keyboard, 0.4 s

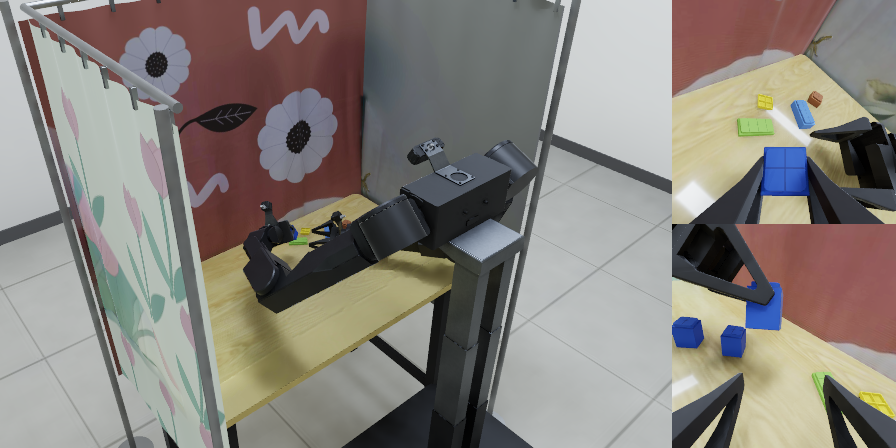R -72 1190 1660, -99 11 13, 11 -15 98, 62. L -153 1148 1640, 38 41 83, 88 -43 -19, 31. Camera 1269, 0 56 83, 100 0 0

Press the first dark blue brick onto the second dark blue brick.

R> a9 f12 w27 k3 q3 l16 x7 L> a28 f5 s33 k2 q4 j16 x31
